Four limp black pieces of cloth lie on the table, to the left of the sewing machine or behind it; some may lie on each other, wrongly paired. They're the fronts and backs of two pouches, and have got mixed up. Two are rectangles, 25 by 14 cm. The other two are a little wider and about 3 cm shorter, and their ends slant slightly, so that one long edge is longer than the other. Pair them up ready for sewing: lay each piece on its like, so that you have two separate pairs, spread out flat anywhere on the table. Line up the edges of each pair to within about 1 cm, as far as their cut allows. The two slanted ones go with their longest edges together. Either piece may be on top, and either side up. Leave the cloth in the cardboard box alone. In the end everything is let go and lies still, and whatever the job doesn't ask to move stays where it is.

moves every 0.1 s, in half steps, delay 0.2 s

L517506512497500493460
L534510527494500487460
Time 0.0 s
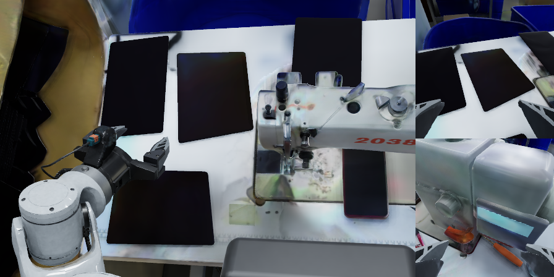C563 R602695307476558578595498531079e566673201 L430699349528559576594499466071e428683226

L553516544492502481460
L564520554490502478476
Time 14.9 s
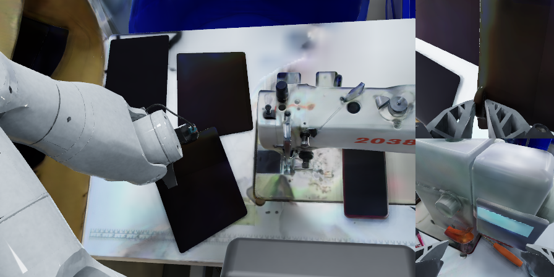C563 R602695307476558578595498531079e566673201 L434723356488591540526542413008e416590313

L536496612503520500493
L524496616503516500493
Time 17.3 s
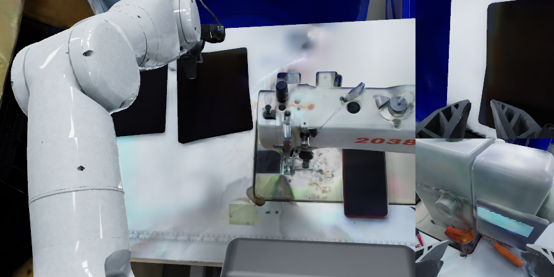C563 R602695307476558578595498531079e566673201 L447721408498591542504542409044e437606324

L521444443500500500525
L520460448500500500512
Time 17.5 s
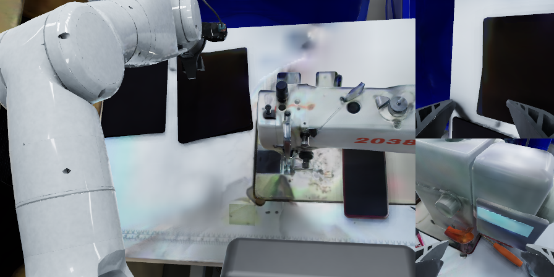C563 R602695307476558578595498531079e566673201 L448716404498591542504542409067e436600323

L516470459
L510486477
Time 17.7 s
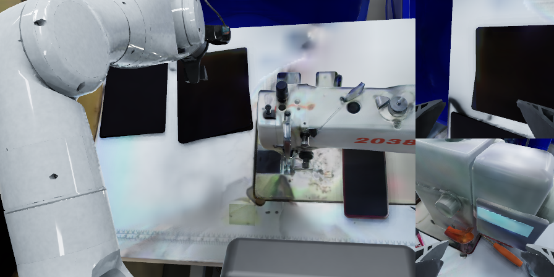C563 R602695307476558578595498531079e566673201 L451711397498591542504542409078e435592320

L502494493
hold
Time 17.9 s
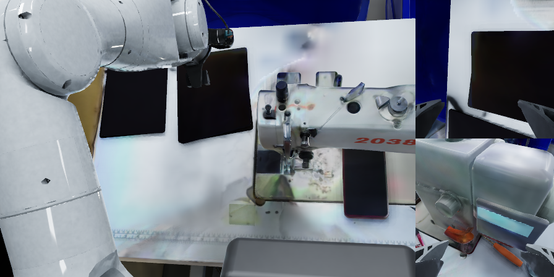C563 R602695307476558578595498531079e566673201 L452710395498591542504542409078e435591319

hold
hold
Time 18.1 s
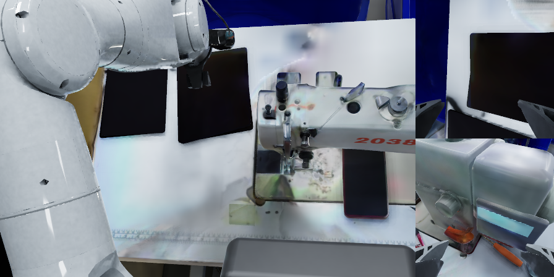C563 R602695307476558578595498531079e566673201 L452710395498591542504542409078e435591319

hold
hold
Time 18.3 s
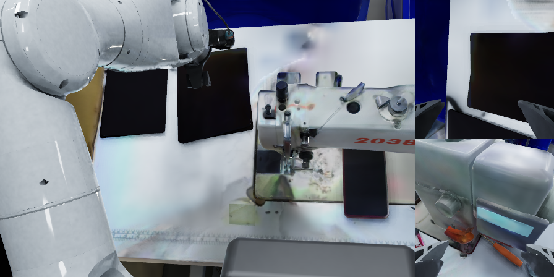C563 R602695307476558578595498531079e566673201 L452710395498591542504542409078e435590319

hold
hold
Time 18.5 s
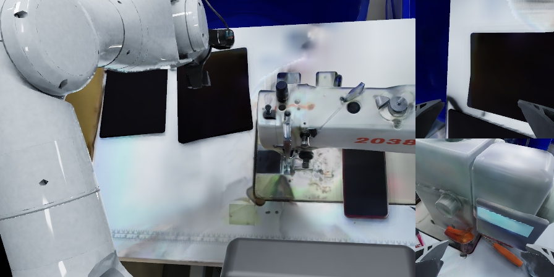C563 R602695307476558578595498531079e566673201 L452710395498591542504542409078e435590319

hold
hold
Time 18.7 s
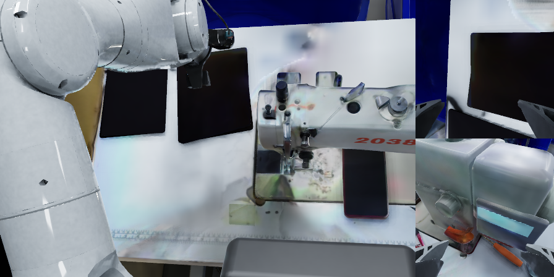C563 R602695307476558578595498531079e566673201 L452710395498591542504542409078e435590319

hold
hold
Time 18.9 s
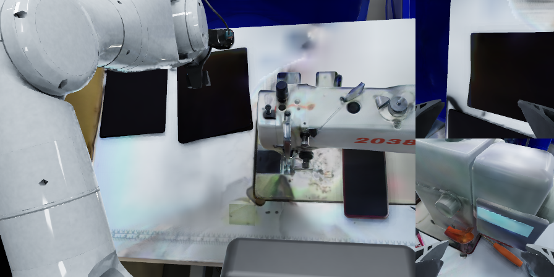C563 R602695307476558578595498531079e566673201 L452710395498591542504542409078e435590319

hold
hold
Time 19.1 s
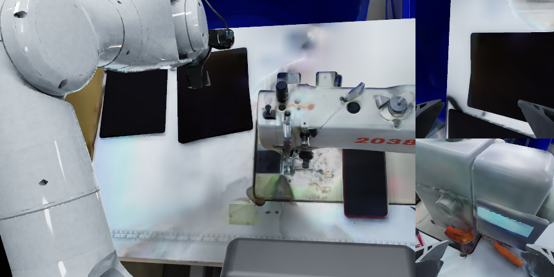C563 R602695307476558578595498531079e566673201 L452710395498591542504542409078e435590319

done
